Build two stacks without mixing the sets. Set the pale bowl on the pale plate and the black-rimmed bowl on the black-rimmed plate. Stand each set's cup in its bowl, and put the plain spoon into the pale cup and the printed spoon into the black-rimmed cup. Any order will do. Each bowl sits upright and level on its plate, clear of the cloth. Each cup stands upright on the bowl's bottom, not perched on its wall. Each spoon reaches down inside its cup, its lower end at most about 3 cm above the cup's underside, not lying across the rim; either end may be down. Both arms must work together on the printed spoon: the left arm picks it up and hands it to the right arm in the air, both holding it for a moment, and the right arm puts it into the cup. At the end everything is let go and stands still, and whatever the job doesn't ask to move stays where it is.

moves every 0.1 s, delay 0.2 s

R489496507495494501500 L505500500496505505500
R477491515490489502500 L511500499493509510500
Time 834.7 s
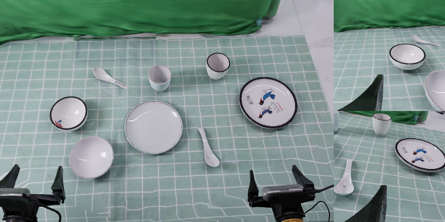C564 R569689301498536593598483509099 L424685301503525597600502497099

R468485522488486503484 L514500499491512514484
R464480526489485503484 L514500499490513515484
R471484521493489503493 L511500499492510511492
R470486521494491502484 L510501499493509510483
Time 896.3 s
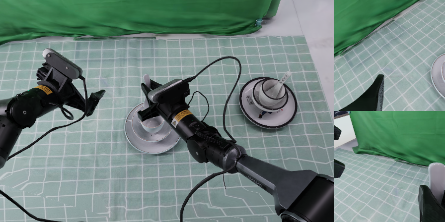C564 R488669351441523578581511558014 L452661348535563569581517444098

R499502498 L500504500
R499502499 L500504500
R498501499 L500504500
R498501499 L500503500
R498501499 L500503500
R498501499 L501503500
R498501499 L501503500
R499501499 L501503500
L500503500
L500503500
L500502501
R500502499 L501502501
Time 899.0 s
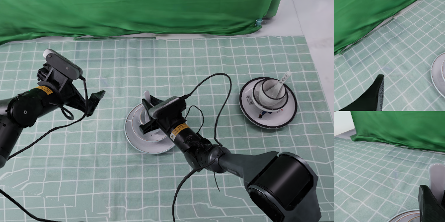C564 R487691351440523577580511559014 L452662348535563569581516444098

R503501503
R503500503500502500514
R503500502500502500513
R504500501500502500520
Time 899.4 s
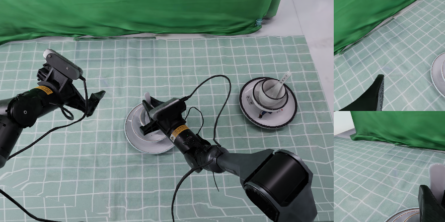C564 R488692351440522577580511559016 L452662348535563569581516443098

R504500501500502500511
R513497489499501500505
R521494477
R519493481
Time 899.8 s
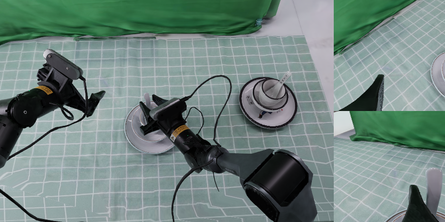C564 R489692350440522577580511559036 L452662348535563569581517443098

R524490485500505501500
R532489487499508501500
R537489487498510501500
R541490490499510501516
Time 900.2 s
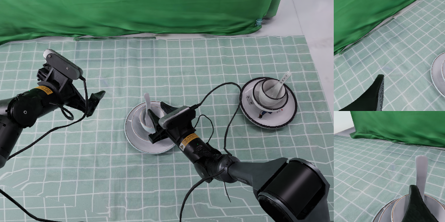C564 R496690343442523578582512557036 L452662348535563569581517443098

R543491492499510500516
R545493494498510500508
R547492495498511500517
R548494495498511499516
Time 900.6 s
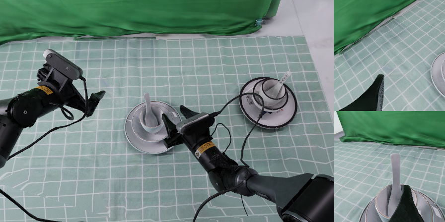C564 R509686340450523583586513549052 L452662348535563569581517443098

R547496494497511499507
R547497494497511499516
R547498493497511499516
R547498493498511499508
